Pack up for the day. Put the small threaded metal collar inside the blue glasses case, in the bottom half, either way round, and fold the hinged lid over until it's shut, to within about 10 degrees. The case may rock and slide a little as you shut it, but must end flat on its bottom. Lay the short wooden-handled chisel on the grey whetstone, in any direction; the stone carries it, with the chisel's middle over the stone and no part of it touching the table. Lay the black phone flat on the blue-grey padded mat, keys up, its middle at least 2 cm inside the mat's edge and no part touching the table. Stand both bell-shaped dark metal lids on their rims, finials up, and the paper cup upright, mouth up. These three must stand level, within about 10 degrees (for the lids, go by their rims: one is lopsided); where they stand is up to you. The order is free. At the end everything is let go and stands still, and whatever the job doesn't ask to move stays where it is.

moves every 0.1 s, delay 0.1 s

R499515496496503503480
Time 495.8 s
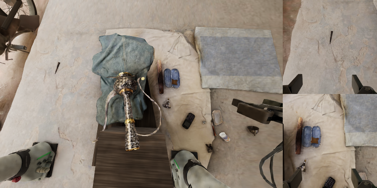C578 R584579259503588547600498498088e561531110 L321577273503588547600499496088e329530122

R499529491491505505480
R498538488489507507482
R499544487487509508500
R499546487486510509500
R498543487486510510500
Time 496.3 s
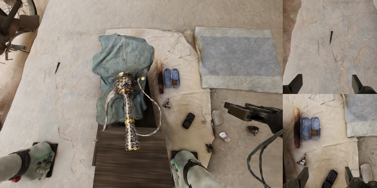C578 R584589256501593538600502493068e560528113 L321577273503588547600499496088e329530122

R498543487486510510500
R498544487485511510500
R497542488486510509500
R497543487485511508500
R497544487485511508500
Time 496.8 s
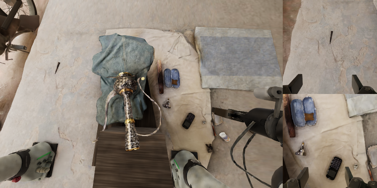C578 R583606251496598521598508482068e560521121 L321577273503588547600499496088e329530122

R497542488486511508500
R497543488485511508500
R498545489485512507500
R498543491486512506500
R498545492486512506500
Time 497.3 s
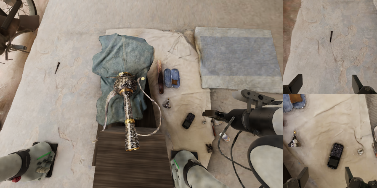C578 R582622245490599503595510470068e562512133 L321577273503588547600499496088e329530122

R498546491485512506500
R498544492486511505500
R499544492485512504500
R499543493485512504500
R500540495486511504500
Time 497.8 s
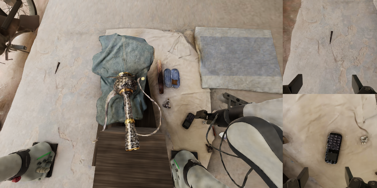C578 R581638239485598486590508458068e565505152 L321577273503588547600499496088e329530122

R501529499490509503500
R502525501491508502500
R501520502492508502500
R500518503493507502500
R500516503494507501500
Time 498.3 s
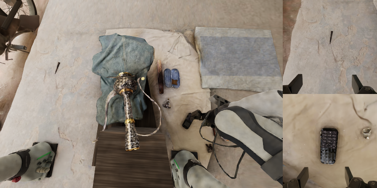C578 R580650236482595475587504451068e569502169 L321577273503588547600499496088e329530122

R500514503495506501500
R500512504496506501500
R499511504496505501500
R499510504497505501500
R499510504497505501500
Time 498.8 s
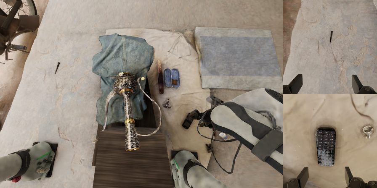C578 R580654234480593469585501448068e570502178 L321577273503588547600499496088e329530122

R499509505497505501500
R499506506498505500500
R500503507499504500500
R499501507500504500500
R499500506500503500500
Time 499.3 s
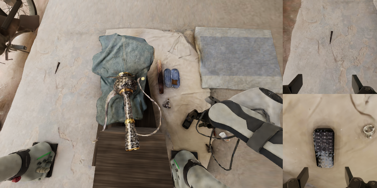C578 R581657234479592467584499446068e571503182 L321577273503588547600499496088e329530122

R499500506500503500500
R499500505
R499501504
R499501502
hold
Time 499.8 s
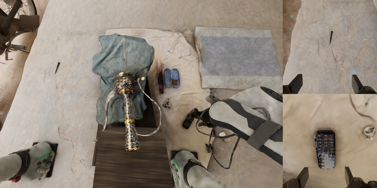C578 R581657235478592468583500444068e571503183 L321577273503588547600499496088e329530122

hold
hold
hold
hold
hold
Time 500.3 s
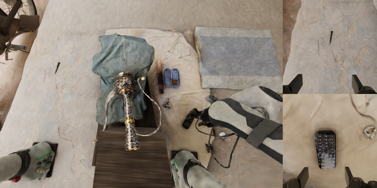C578 R580657235478592467583499444068e572503184 L321577273503588547600499496088e329530122

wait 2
R499510499
R498519499
R498525499
R498523496
R498522495
R498519496
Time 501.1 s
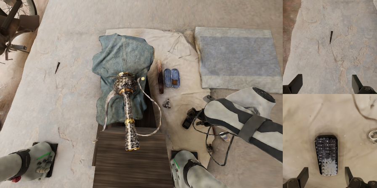C578 R580662236479592468582499442068e572504189 L321577273503588547600499496088e329530122

R498516498501498502500
R498514498501497502500
R499512499501497502500
R499512499501497502500
R498511499501497502500
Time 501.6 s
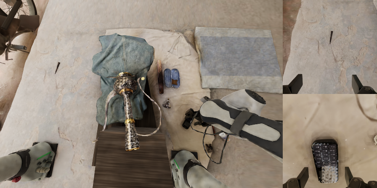C578 R580667235478592467581499442068e573506195 L321577273503588547600499496088e329530122

R498511499501496501500
R498508500501496501500
R498505500501496501500
R498503500501497502500
R498502500501497502500
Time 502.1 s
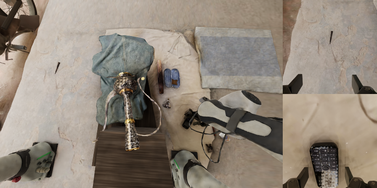C578 R579670235479592467581498442068e573507198 L321577273503588547600499496088e329530122

R498501500501497502500
R498501500501497502500
hold
hold
hold
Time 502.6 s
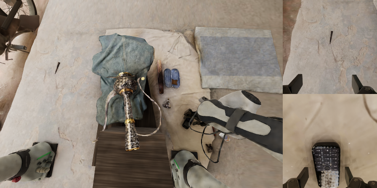C578 R579670235478592468583500444068e573507198 L321577273503588547600499496088e329530122

hold
hold
hold
hold
hold
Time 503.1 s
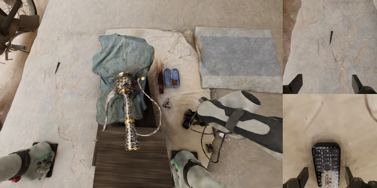C578 R579670235478592468583500444068e573507199 L321577273503588547600499496088e329530122

hold
hold
hold
R500500500500500500460
R500500500500500500460
R500500500500500500460
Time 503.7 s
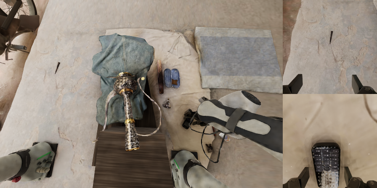C578 R579670235478592468583500444058e574507199 L321577273503588547600499496088e329530122

R500500500500500500460
R500500500500500500460
R500500500500500500460
R500500500500500500460
hold
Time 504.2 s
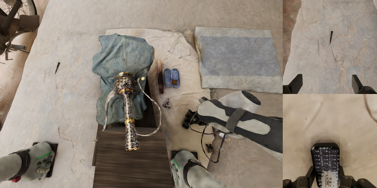C578 R579670235478592468583500444046e573507198 L321577273503588547600499496088e329530122

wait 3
R500486500
R500471500
R500457499
R501444498
R503452497
R505465494500501497490
R506479491499501496490
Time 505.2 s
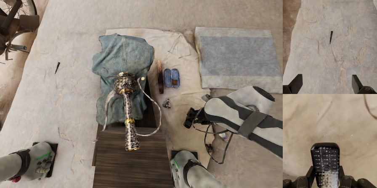C578 R577660238475592469583504444046e572504189 L321577273503588547600499496088e329530122

R506490487498500496490
R506495486497500496490
R506496486497500496490
R505495489498500497490
R503494493
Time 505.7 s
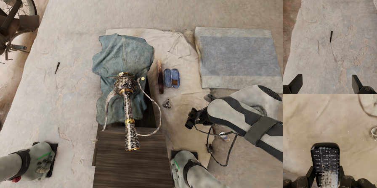C578 R578657236477592467583501444046e571503185 L321577273503588547600499496088e329530122

R502495497
R500496499
hold
hold
hold
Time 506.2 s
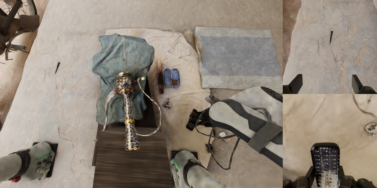C578 R579655235478592468583500444046e571503181 L321577273503588547600499496088e329530122

R500502501
R500502501
R500502501
R500502501
R500502501
R500502501
R500502501
R509502514501495500490
R517502526502491499490
R525502538502487500490
R521503535502488500490
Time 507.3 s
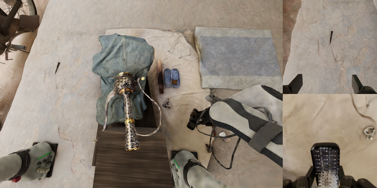C578 R581655237480593468585500447046e571503182 L321577273503588547600499496088e329530122

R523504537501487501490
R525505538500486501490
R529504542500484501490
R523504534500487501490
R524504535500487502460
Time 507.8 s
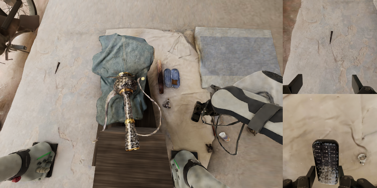C578 R589655250487594468592500460040e573505192 L321577273503588547600499496088e329530122

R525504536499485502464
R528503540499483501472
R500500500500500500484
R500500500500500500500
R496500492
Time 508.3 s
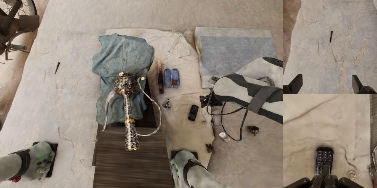C578 R596655259491594467596499471000e575507200 L321577273503588547600499496088e329530122

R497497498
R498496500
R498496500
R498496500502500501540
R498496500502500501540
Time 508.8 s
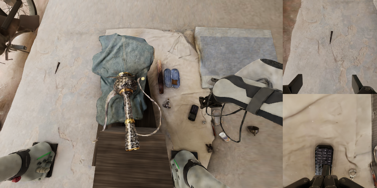C578 R595655258491594467596499471001e575507200 L321577273503588547600499496088e329530122

R498497499501500501540
R498498499501500501540
R498499498501500501540
R498500498501500501530
R498501499500500501518
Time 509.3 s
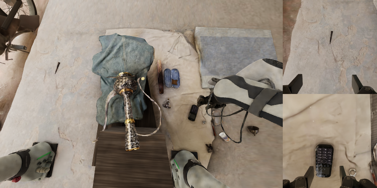C578 R595654258491594467596499471056e574507198 L321577273503588547600499496088e329530122

R499501501500500501506
R499501502
R499501502
R499501502
R499501502
R499501502
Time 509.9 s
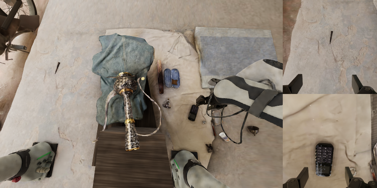C578 R595654257491594467596499471068e574507198 L321577273503588547600499496088e329530122

R499501502
R499501502
R492508491499503501500
R486514480498505501500
R481518471497507502500
R484517474498506501500
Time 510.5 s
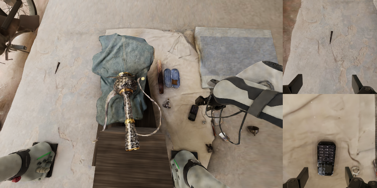C578 R593656255488594467595501469068e574507198 L321577273503588547600499496088e329530122

R489519482498505500500
R494520491499504499500
R496521496499504499500
R497522498499504499500
R497522498498503499500
